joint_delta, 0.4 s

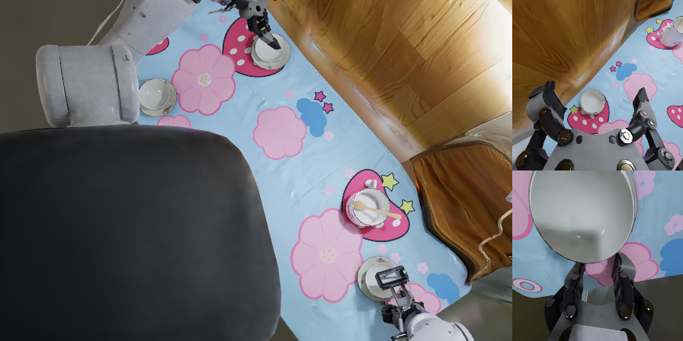R joints -10 -61 -20 -47 -55 -54 13, 498 -249 14, -1 19 -98, 100 8 1, 51. L joints 101 -69 -136 -112 34 -49 -67, 352 457 230, 75 -29 -60, -37 -93 -1, 121. Camera 187 -7 1034, 3 17 -99, 98 -20 0

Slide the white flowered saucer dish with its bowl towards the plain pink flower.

R545470408414460515441499
